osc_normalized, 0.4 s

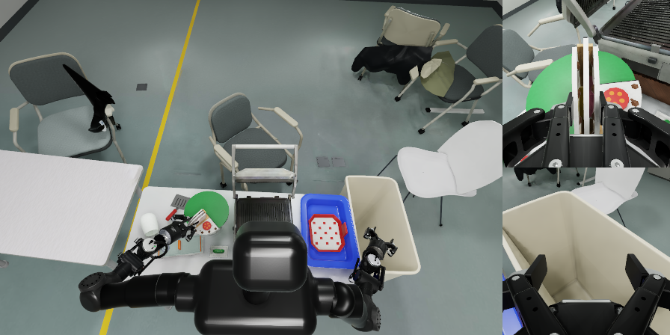R 374 -610 151, 72 -54 -44, -60 -80 -1, 87. L 344 292 216, 68 -50 -53, -69 -69 -23, 29. Camera -135 25 1423, 55 2 -84, 7 -100 2

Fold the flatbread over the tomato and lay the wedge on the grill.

[0.000, 0.000, 0.000, 0.000, 0.000, 0.000, -1.00, -0.059, -0.035, -0.008, 0.284, -0.311, -0.147, 1.00]
